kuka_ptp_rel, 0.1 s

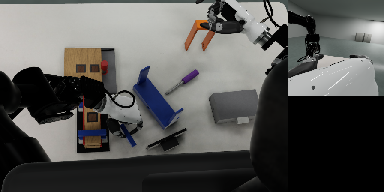R joints 38 -28 45 73 -53 12 17, 474 -75 311, -9 98 15, 99 7 12, 57, tips -36 106 225, -28 178 203, -40 120 159, -60 125 150, -80 130 142. L joints -70 30 29 -83 102 12 -27, 240 91 34, -58 -20 -79, 32 -95 0, 13, tips 36 130 220, 32 160 207, 41 123 159, 61 128 151, 82 134 144. Camera 5 181 879, 39 -16 -91, -6 -99 14

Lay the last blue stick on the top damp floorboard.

R: GRIP(61.4)
L: PTP_REL {A1 -0.68, A2 0.59, A3 -0.02, A4 -0.99, A5 -0.14, A6 -0.40, A7 0.17}
L: GRIP(0.0)
